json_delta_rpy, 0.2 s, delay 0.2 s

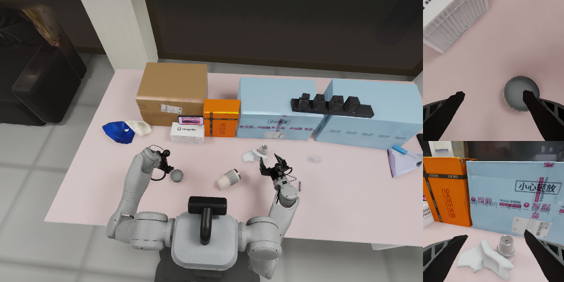R 467 -306 186, 93 25 -25, 27 -96 2, 82. L 425 254 130, 37 -23 -90, -72 -68 -12, 82. Camera -128 -28 1358, 50 3 -87, 6 -100 0

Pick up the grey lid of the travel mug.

{"left": {"position": {"x": -8.0, "y": -9.4, "z": -12.3}, "rotation": {"roll": 3.6, "pitch": 5.0, "yaw": -4.8}}}
